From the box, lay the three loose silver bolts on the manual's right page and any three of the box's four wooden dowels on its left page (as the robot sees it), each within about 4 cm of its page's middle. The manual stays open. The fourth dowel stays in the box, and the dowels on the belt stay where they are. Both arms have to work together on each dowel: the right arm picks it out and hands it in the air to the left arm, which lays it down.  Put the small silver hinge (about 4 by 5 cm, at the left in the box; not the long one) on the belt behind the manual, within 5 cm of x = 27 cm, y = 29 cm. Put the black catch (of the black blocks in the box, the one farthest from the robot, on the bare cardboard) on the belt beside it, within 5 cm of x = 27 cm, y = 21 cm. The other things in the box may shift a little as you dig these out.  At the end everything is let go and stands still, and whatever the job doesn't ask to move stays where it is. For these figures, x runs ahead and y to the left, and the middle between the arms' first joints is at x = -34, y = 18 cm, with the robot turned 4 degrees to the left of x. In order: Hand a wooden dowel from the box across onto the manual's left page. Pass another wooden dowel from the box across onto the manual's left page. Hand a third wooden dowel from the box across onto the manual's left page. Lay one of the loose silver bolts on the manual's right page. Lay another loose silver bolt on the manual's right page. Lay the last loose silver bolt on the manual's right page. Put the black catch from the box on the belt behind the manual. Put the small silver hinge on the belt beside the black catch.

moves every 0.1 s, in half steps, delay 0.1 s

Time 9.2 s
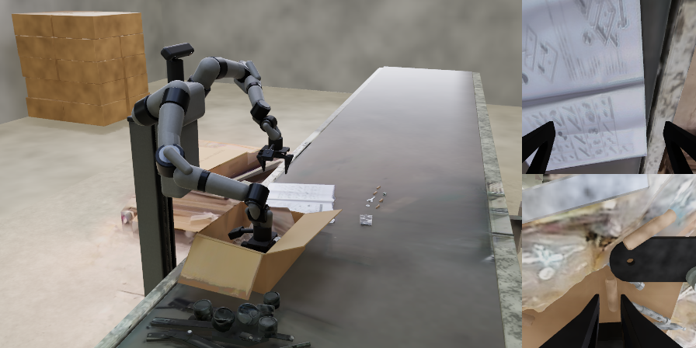C521 R500710604500600500538500593012e431625615 L513677732500600502405499532089e481588799

R499504503500500500494
R498506505501500502494
R498506505503500501494
R497490503
R497474503
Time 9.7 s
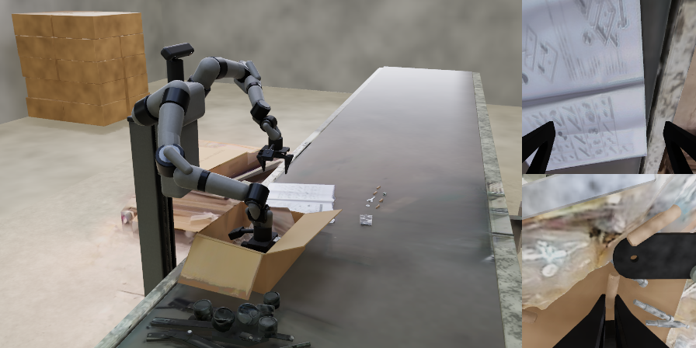C521 R500710604500600500538500592007e431625615 L513677732500600502405499532089e481588799

R499460503
R502448493e495450485
R504464494e498462488
R506480494
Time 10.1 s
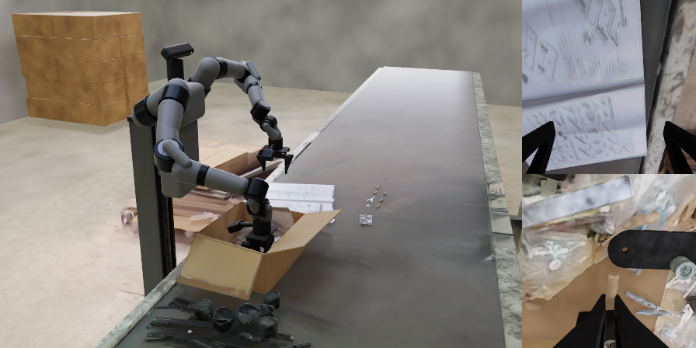C521 R499705605499600501538500593007e430620613 L513677732500600502405499532089e481588799

R506492498
R502496499
R502496499
R502496499
R503496501
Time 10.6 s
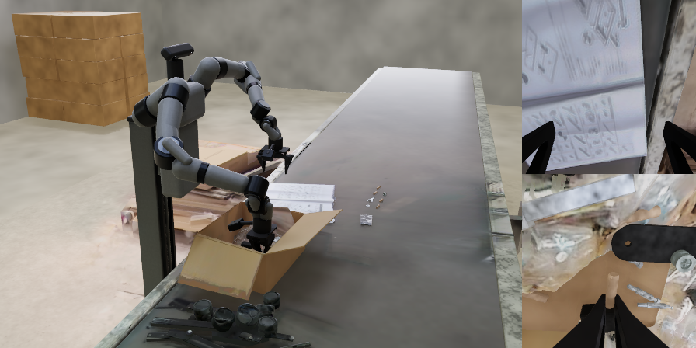C521 R500703605499600500538500593007e430618613 L513677732500600502405499532089e481588799

R504496501
R503498501
hold
hold
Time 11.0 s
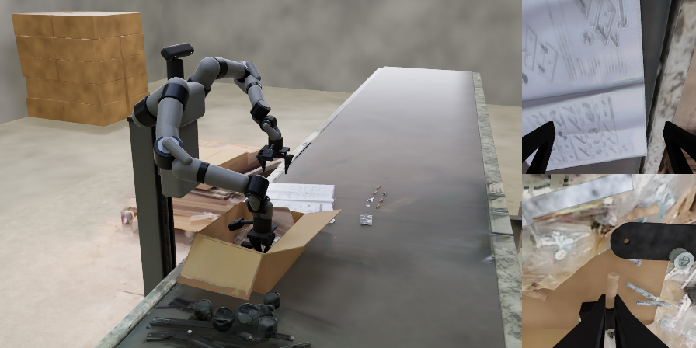C521 R500703605500600501538500593007e430618613 L513677732500600502405499532089e481588799

hold
hold
R498474507 L502492487485504501500
R498448513 L500484472473508501500
R502440516506506500494 L500480470467510502492
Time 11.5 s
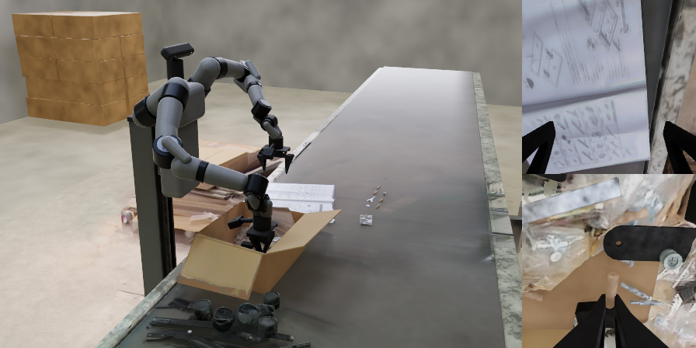C521 R500701607499600502538498593007e430617612 L514676729500600495406501534089e480587800

R505444519515512501494 L494484472466510506492
R502460529525518504494 L500482470465508504492e476468509
R502468535529520504494 L502482471467508503500e480470503
R503470537529520504494 L509476473467508502493
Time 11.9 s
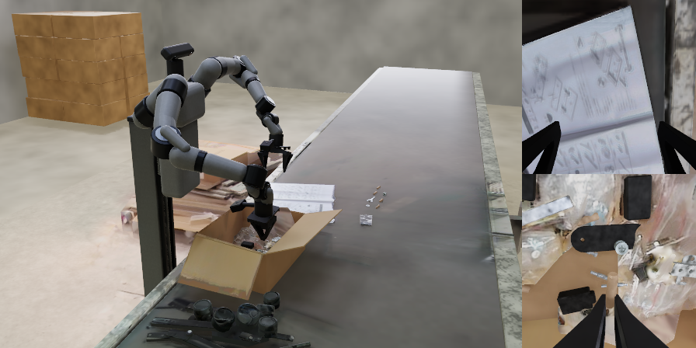C521 R501690614500598517546485587007e429609611 L512673722494596471409506541079e475583804

R504470541529520504494 L516470467463508498495
R505470538529522504494 L507478472467508502493
R505472538529522504494 L501484474467508503495
R505472537529520502494 L502482470465508502493
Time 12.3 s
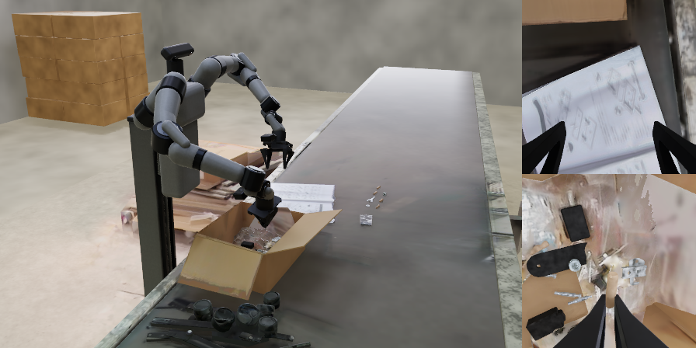C521 R502684625502592540558466574007e430606611 L513667715490586449412517545070e473581804

R504472539529520504494 L504482471465508502495
R504470539529522504494 L504482471465508504493
R506470540529522504494 L504480469465508504495
R507470542531520504494 L502480463463508505493
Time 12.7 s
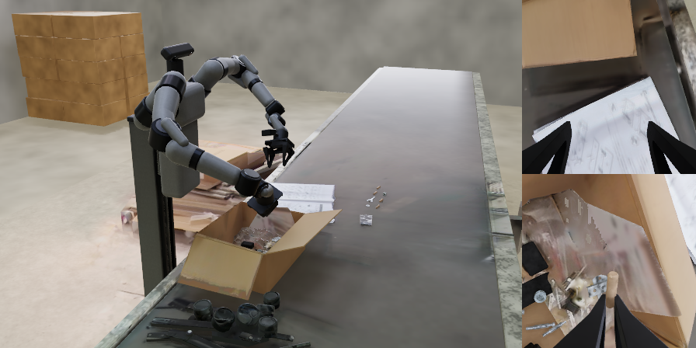C521 R504678634507581559569454556007e428604611 L514663710485571431415526546061e474584805

R509468548532520501494 L498480460463510505495
R507468549532520501494 L499480462463510505493
R504470547531520504494 L501478461463508505500
R504474547531520504494 L501478461463508505494
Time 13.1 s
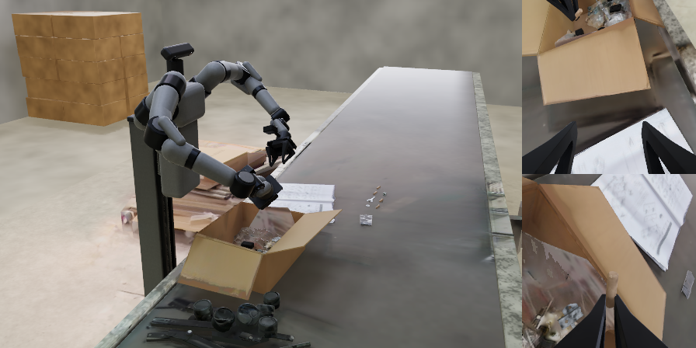C521 R506670643516566574576444534006e425603610 L514659703477552418418535545052e478591804

R506474551533520503494 L499478462462510505500
R505474549533520503494 L499480462461510504500
R505476549533520503494 L495484463463510505500
R505476549533520503494 L492484460466510506500e524558472
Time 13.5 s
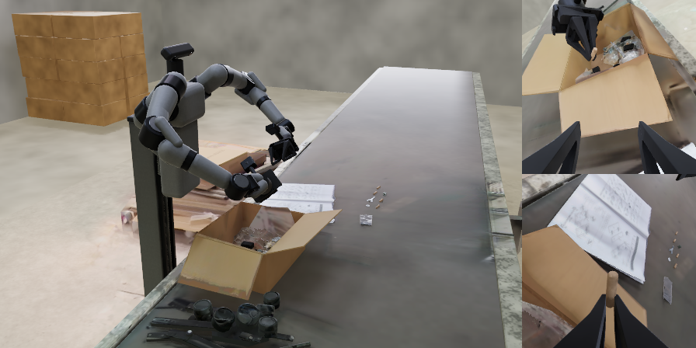C521 R507664654526548584580441509006e422603610 L514654696471529409420544540047e482602801

R506476551534520505494 L492484460465510504500
R504478547531520504494 L487486454475508503489
R504482539527518503494 L485490454486506503489
R503486531520514503494 L488492462492504501495
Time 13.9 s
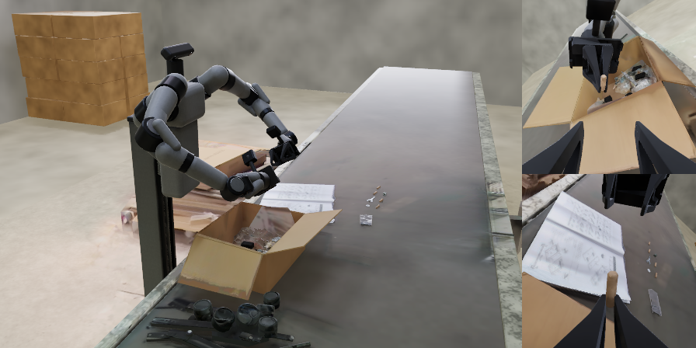C521 R509659664537529588581443485006e420604610 L513652688465511407421550535038e486612796

R502490523516510503494 L493498470
R502492518513508502494 L494504477
R501496515511506500494 L494502479
R501498515509506501494 L493500481
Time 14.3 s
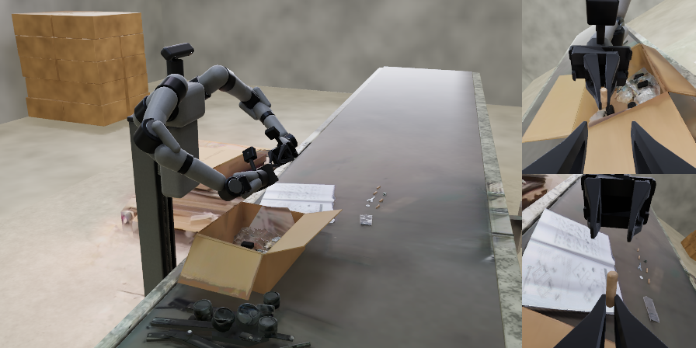C521 R510656668542520588580446474006e419605610 L511651683464508407421550535035e487615793

R500498513509506501494 L492500484
R500496513507504502494 L493500486
R502498510507504502494 L493500486
R502496510506504500494 L492500484
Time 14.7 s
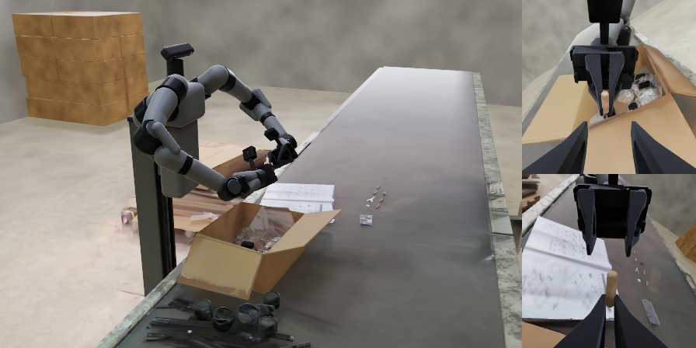C521 R510655670545516588579448469006e419605610 L511651680464509407421550535035e488616792

R502498510506504500494 L493498486
R499500509 L495498491
R498502505 L496498495
L496500495
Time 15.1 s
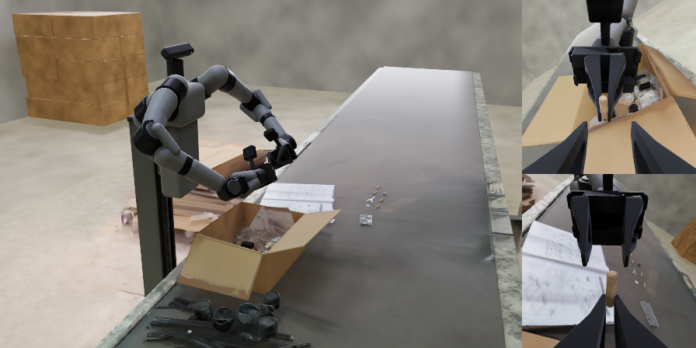C521 R510655671547514587579449466006e419606610 L510651679464508407421550535035e488616792

L496500495
L497498497
hold
hold
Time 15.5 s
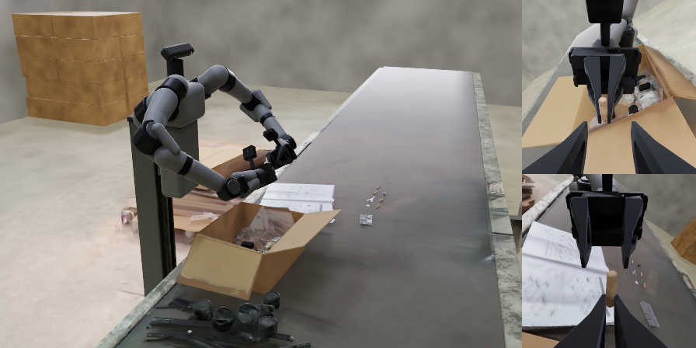C521 R510655671547513587579449466006e419606610 L510651678464508407421550535035e488616792

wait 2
L496494489
L494490479
L493490481
L496490484
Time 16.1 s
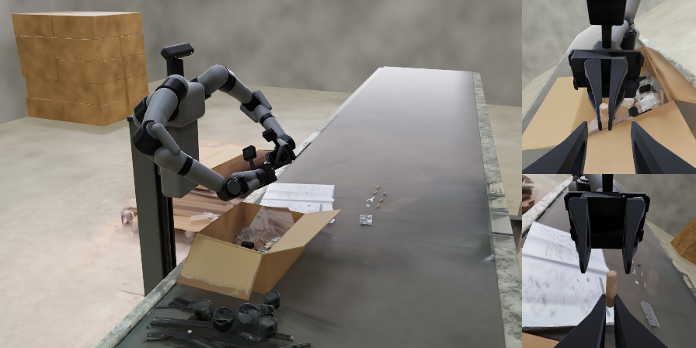C521 R510655671547513587579449465006e419606610 L509651676464508407420549535035e488617791

L497494486
L495496485
L496496489
L498496490500500500487
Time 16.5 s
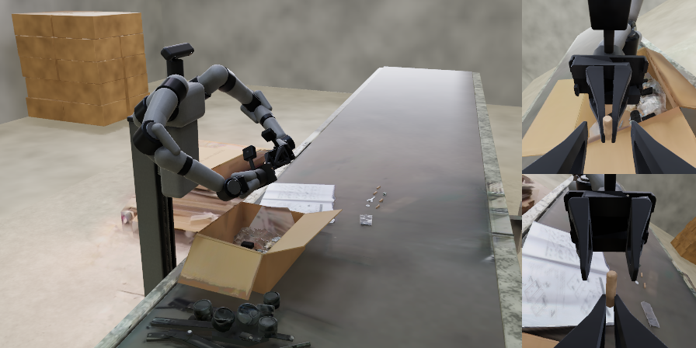C521 R510655671547513587579449465006e419606610 L508650674464508407420550535035e489617790

L498498490500500500487
L496498489500500500492
L496498489
L498498494
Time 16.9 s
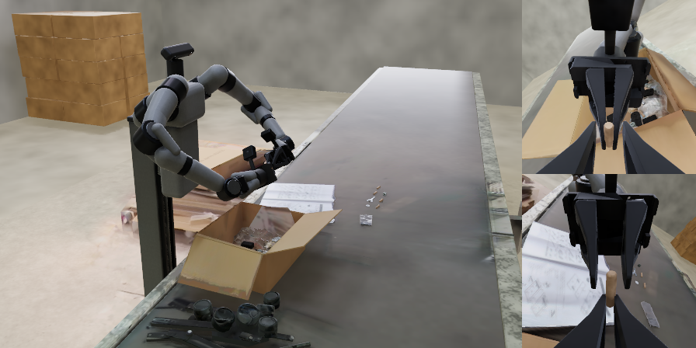C521 R510655671547513587579449465006e419606610 L507650672464508407420549535022e489618789

L501496497
L500498500499500498478
L502498499499500498478
L500498500500500500492
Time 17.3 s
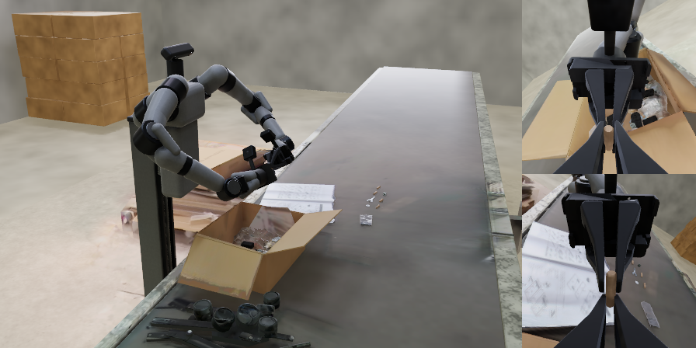C521 R510655671547513587579449465006e419606610 L507650671464508407420549535007e490618789

L500496500500500500495
L500498500500500500495
L500498500500500500495
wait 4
R500500500500500500522
R500500500500500500522
R500500500500500500517
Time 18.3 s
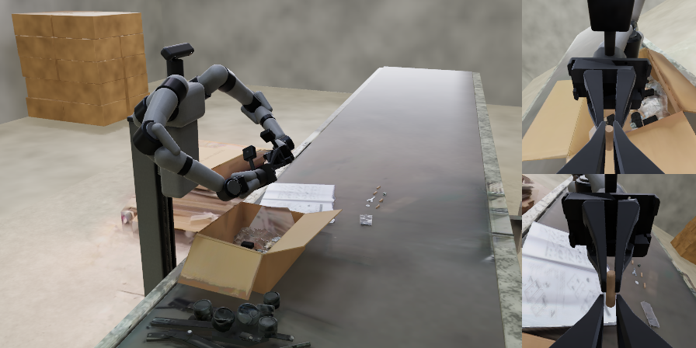C521 R510655671547513587579449465017e419606610 L507650671464508407421550535006e490618789

L503504501
L503504501
L503504501
hold
R492498484 L510502522
R485496469 L518500543
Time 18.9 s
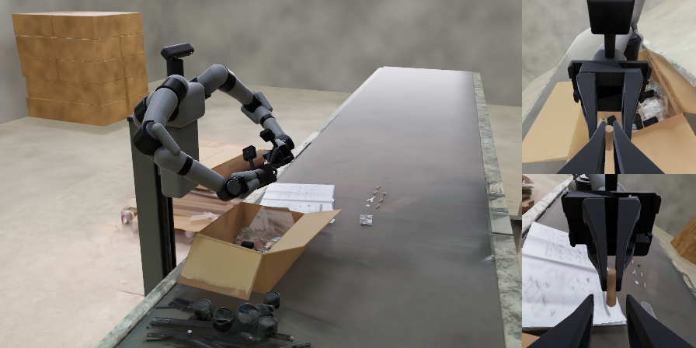C521 R510655671547513587579449465026e418606610 L507649671464508407421550535006e489617790

R480502456495500504500 L524506559508498499495
R482510451491500505500 L527514567516494498495
R484514450485502505500 L523522568526492497495
R487516452479502508500 L516528567535490496495
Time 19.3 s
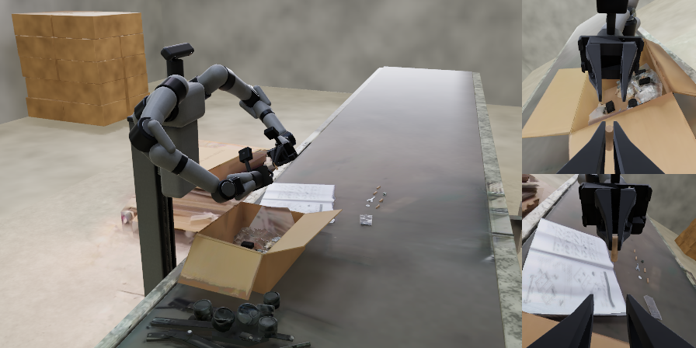C521 R506656665546516587580450467026e416603609 L511651682467514407419547535006e487611794

R487522454474500510500 L518532568537488497495
R486530456471498513500 L521532569537486497495
R485532459471498513500 L521534569539486496495
R487530458469498514500 L518530568539488496495
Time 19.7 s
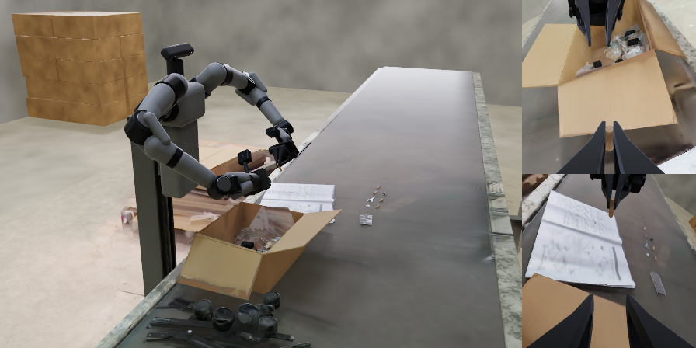C521 R504660657544533583584451475026e413597609 L515658695477538410416539538006e482599800

R485530459469498514500 L519530570537490497495
R486526462471498513500 L519532570537490497495
R486526461471498513500 L517534570537488497495
R486528461471498513500 L516532569537488497495
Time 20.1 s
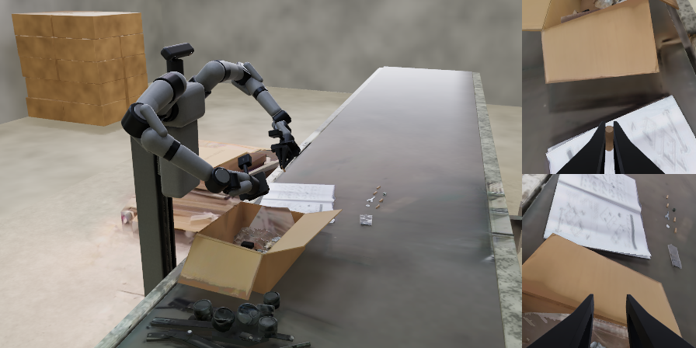C521 R502666650540553575588455485026e411593610 L520665708485560421413530539006e478590803

R486528461470498511500 L516532569540488498495
R486528461470498511500 L516530569540488498495
R486526461471498513500 L516530567537490497495
R487526460471498513500 L518530568537490497495
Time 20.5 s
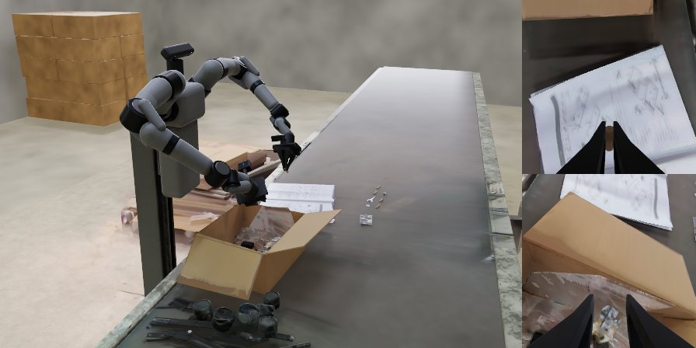C521 R499672643534570563592461494026e410589610 L523672722493579439410521538006e474584805

R487526460472498512500 L516532569538488499495
R486526461472498512500 L516530567536488500495
R486526461471498513500 L516528567535488498495
R486526462471498513500 L515530565537488497495
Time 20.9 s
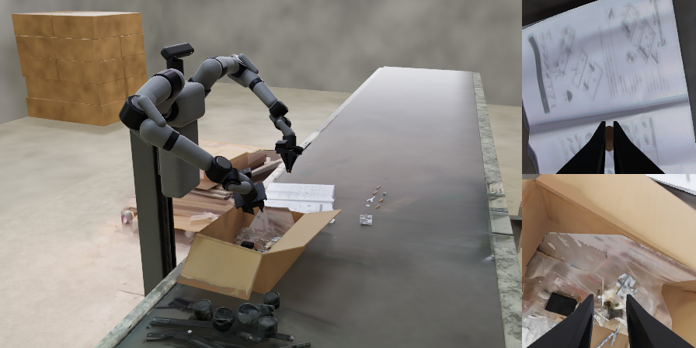C521 R496678635527584548595469502026e410587610 L528679736499592461407513533006e473582804

R488524462471498513500 L514532561536488500495
R489526464472498512500 L514532555534490500495
R490524467472498512500 L513540548536490500495
R491526469472496512500 L516546550538488499495
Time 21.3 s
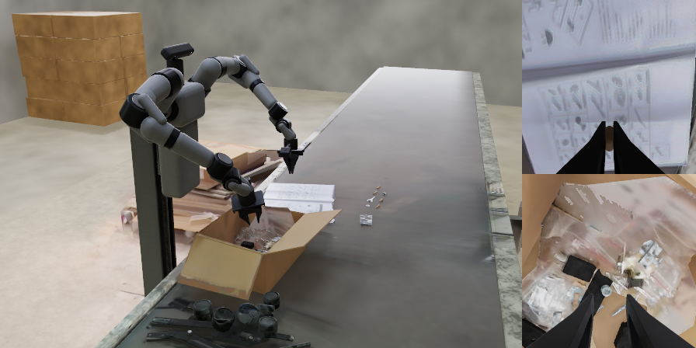C521 R493684626518594530597479507026e411586611 L531685749503599486404507527006e475584803

R490524467472496512500 L512554538536488500495
R492524467472498512500 L511560530534488500495
R492526467472498512500 L504566524532490501495
R495524474474496511500 L501564515529492502495
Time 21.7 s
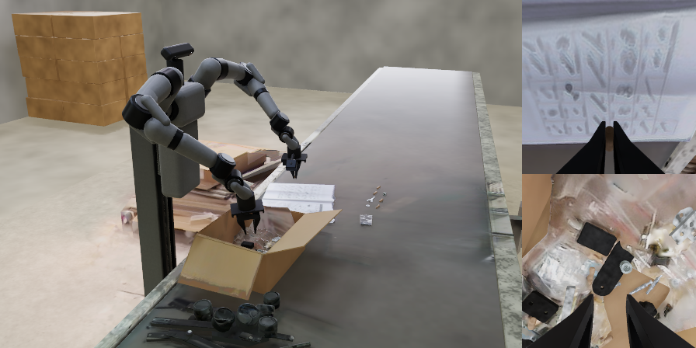C521 R490689619510599511599489511026e413587611 L535695759506599513402504519006e482591799

R496516484484498508500 L498542505518494502495
R498518484485498505500 L499532498507498502495
R496522478483500506500 L498528501
R496524484488500507500 L498526505
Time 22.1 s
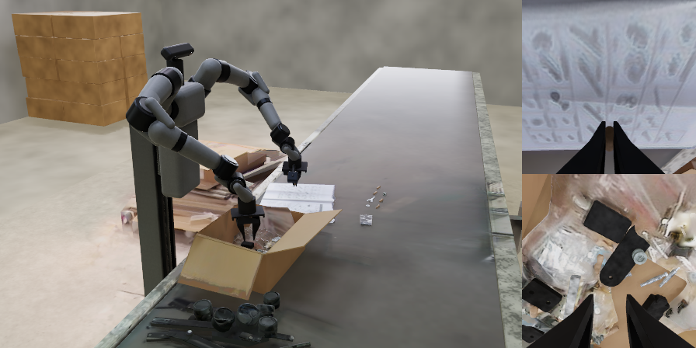C521 R489693616504600499599496513026e415589611 L536703761505597524401501516006e487599795

R498522488493500505500 L497520499
R496522489 L505514496
R494520489 L506512494
R497518491 L502512495
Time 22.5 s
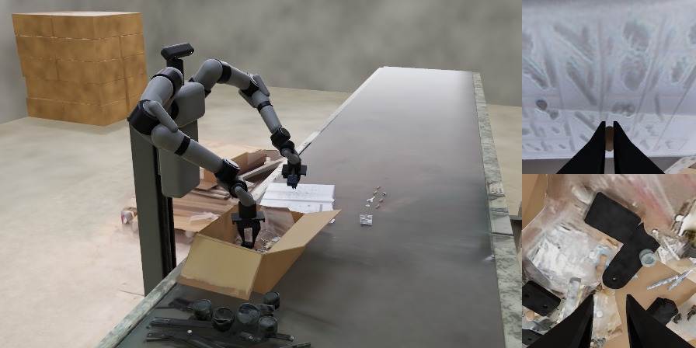C521 R489697614502600495599499513026e417591611 L535707762503597525401500515006e487601794

R500514489 L502512493
R502512493 L502510495
R504512492497500499500 L504510494
R504512492 L504510494
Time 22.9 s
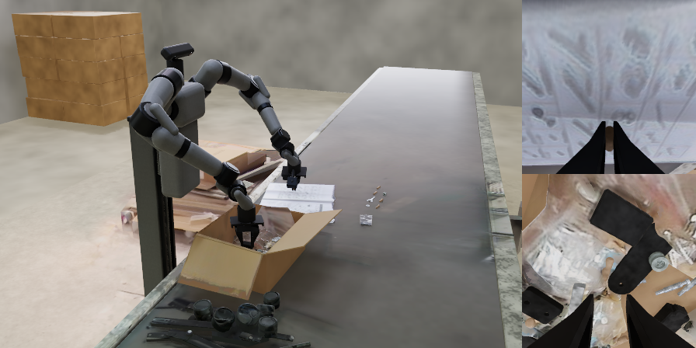C521 R488700614501600495599500513026e417593611 L535708762503597525401500515006e487602794

R504508492 L504506494
R504504492 L502504495
R505502492 L502502495499502498514
R505502492 L502502495499502498514
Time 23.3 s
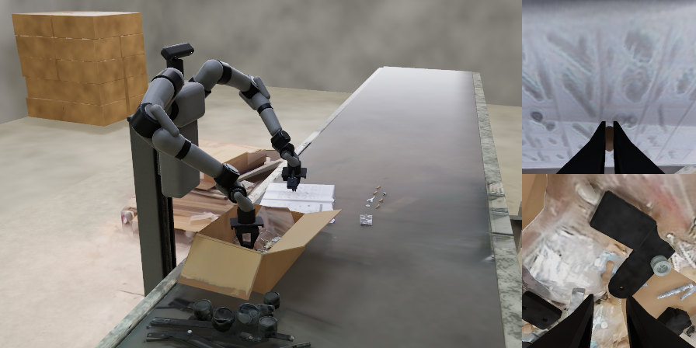C521 R488701614501600495599500513026e418593611 L535709762504597525401500515007e488603793

R504502492 L502502495498502501511
R504500492
R502500495
R503500497
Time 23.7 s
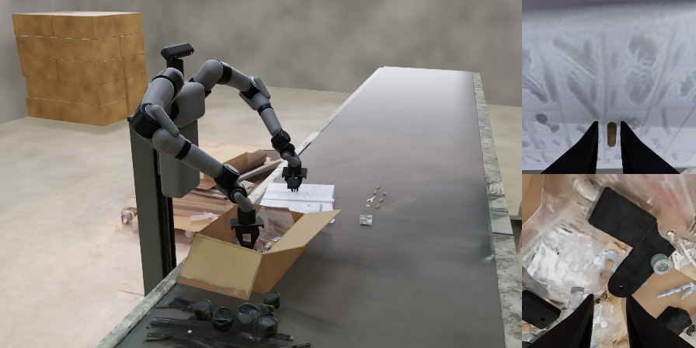C521 R488701613501600494599500513026e418594611 L535709761504597524401500516018e488603793

hold
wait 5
R503498486499514498500
R509496471501528496500
R509494465502536495500
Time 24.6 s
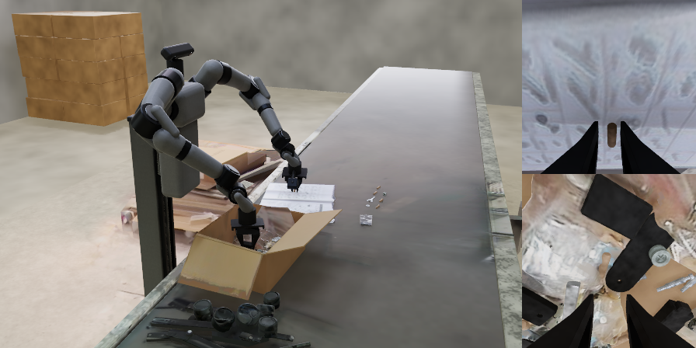C521 R489701611502600493600499507026e418594611 L536709761504597524401500516018e488603793

R503494463503536497500
R504496464505538496500
R505496462504538494500
R503496461502538495500
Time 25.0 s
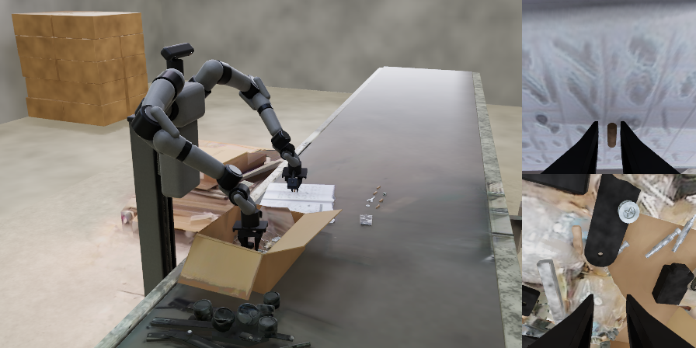C521 R492700604505600494598494482026e418595610 L536709761504597524401500516018e488603793

R501498461503538497500
R503496463503538497500
R506496464504538494500
R504498469504536494500
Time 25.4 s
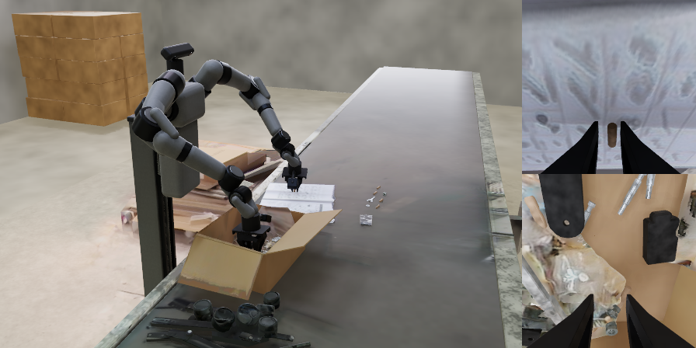C521 R494698595507600493590491456026e419596610 L536709761504597524401500516018e488603793

R504500475503530497500
R503502486504522499500
R505508496504512499500
R503514501504506499500
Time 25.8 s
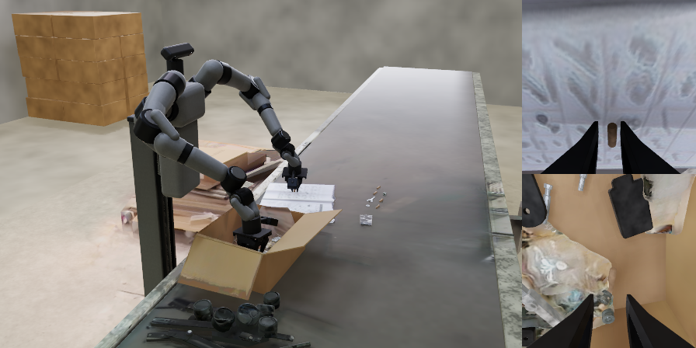C521 R495698589508599492580489441026e420598610 L536709761504597524401500516018e488603793

R499518503
R501516504
R503512503502502499500
R503512503
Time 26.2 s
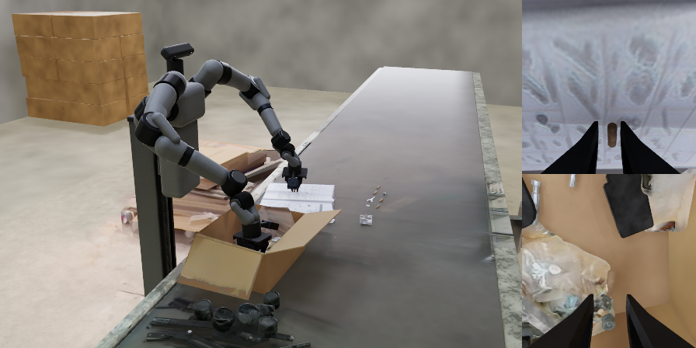C521 R494701588508599493578489438026e420600610 L536709761504597524401500516018e488603793

R503510503502502499500
R501506504
R504502505
R501500504
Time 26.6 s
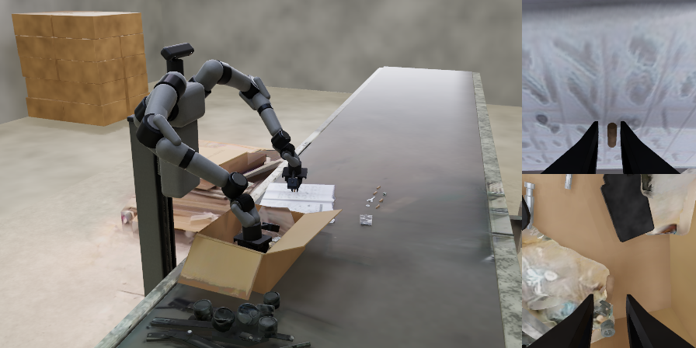C521 R495702588508599493578489438026e421601610 L536709761504597524401500516018e488603793

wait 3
R501512504502502499491 L499488498
R504524505502504499491 L499476496
R504528505503504501495 L498466494496500499500
R502524506 L502458493493500498500
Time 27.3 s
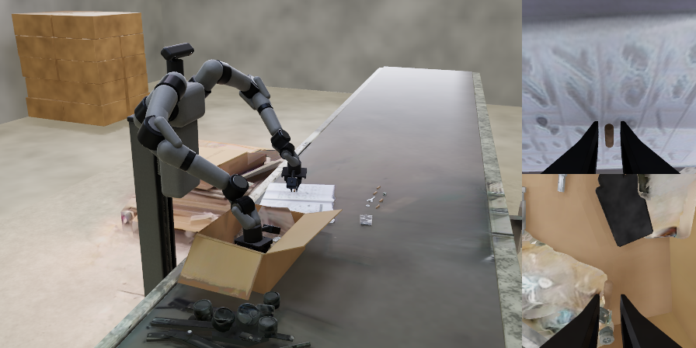C521 R495705588509599493576489437017e422603610 L535708759504597523401500517018e487602794

R503516501 L501452496489502500500
R503512501 L501448485483506500500
R503508501 L501446480480506499500
R503506501 L501446480480504499500
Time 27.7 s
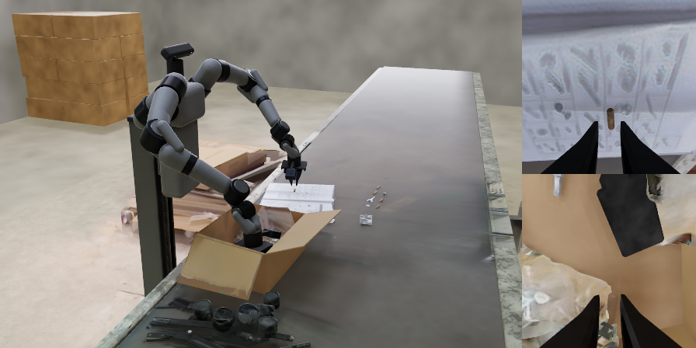C521 R495708589508600494575490435017e423605610 L534699756503599514402501520018e484596797

R504504501499498498483 L499448475480506499500
R503502501499498498483 L504448471480506497500
R503502501498498501495 L503454467480506497500
R501502502500498500495 L501458461478506499500
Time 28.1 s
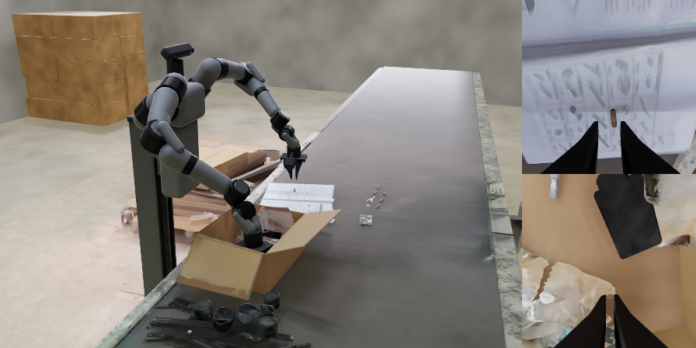C521 R496708588508599494575490435006e423606610 L534691750503600500403503525018e481589800

R501502502500498500495 L499460456478506499500
L501458455478506497500
R505500507 L501458455480506497500
R508498510 L499460458480504499500
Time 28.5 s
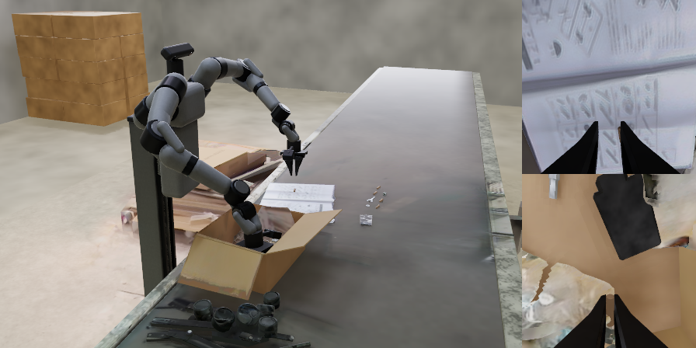C521 R496708588508599493576489435006e423606611 L533684741501599485405506529018e479586801

R508498510 L500474472487502498500
R510484511 L501474474487502498500
R509472512 L498470467484504497500
R507458512 L499462458480506497512
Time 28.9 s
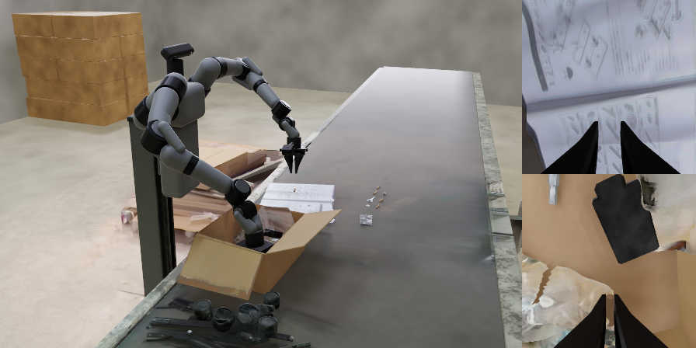C521 R497707590509599493576489436006e424605611 L532679735500597475406508532018e478585802

R501452508 L500464460480506499512
R492466496 L503476478489502498507
R492486496 L502488495
R492498501 L502494499
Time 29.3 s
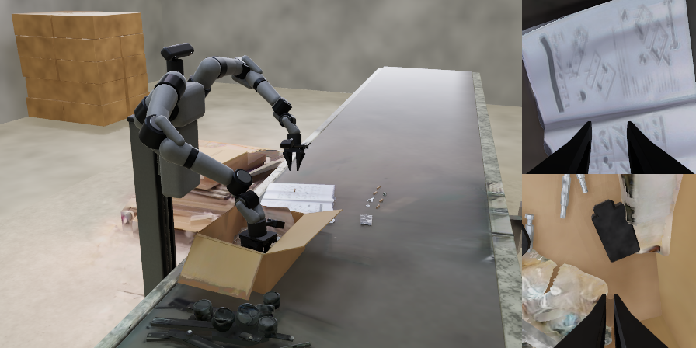C521 R499701591510599493576488437006e423602610 L532674729499594466407511535029e478584802

R493498505 L502494499
R493498505 L502494499
R493498505 L502494499
R494498502 L502496499
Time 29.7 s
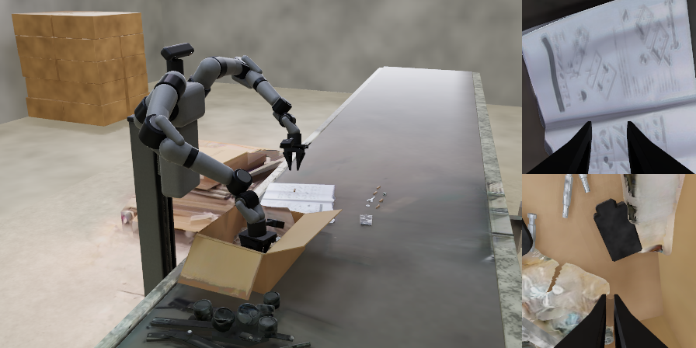C521 R499701592509599493576488436006e423602610 L532674729499594466407512534029e477584802

R496498499
hold
hold
hold
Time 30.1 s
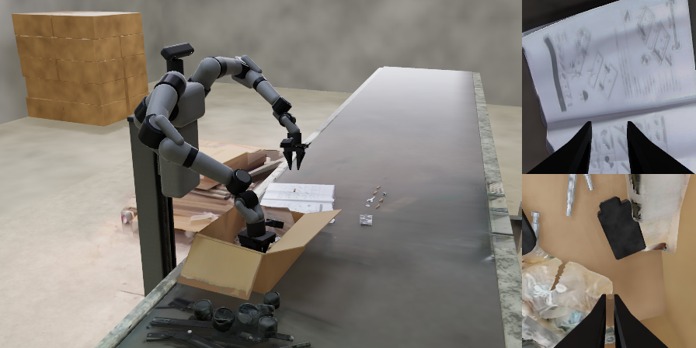C521 R498701592509599494576489436006e422601610 L532673728500594465407513534029e477584802

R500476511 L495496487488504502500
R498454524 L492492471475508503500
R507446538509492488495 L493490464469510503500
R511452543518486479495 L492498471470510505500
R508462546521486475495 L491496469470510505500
